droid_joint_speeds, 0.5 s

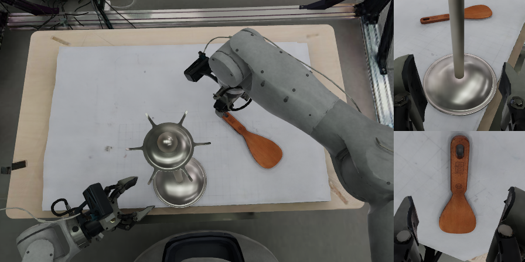R joints -7 -85 -6 -50 -2 1 85, 515 -40 98, 0 0 -100, 71 -71 0, 61. L joints 129 -60 -99 -116 77 -53 16, 282 173 144, 49 -86 -11, -87 -50 0, 70. Camera 192 54 906, 30 -1 -95, -3 -100 0

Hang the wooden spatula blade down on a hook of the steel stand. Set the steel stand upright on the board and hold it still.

[-0.06, 0.12, -0.04, -0.18, -0.03, 0.10, -0.09, 0.63, -0.03, 0.07, 0.11, 0.02, -0.02, 0.14, 0.04, 0.45]
